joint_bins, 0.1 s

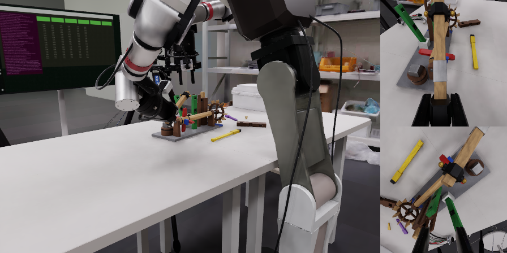R joints -92 -23 82 -87 108 -84 36, 304 19 210, 3 -13 -99, 62 78 -8, 34. L joints -1 42 -18 -84 -64 -50 25, 211 188 100, 26 -81 -52, -95 -31 1, 24. Camera -592 821 316, 72 -66 -24, -68 -74 0

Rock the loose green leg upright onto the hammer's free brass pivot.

129 117 129 129 118 149 134 101 109 141 110 117 100 142 87 35
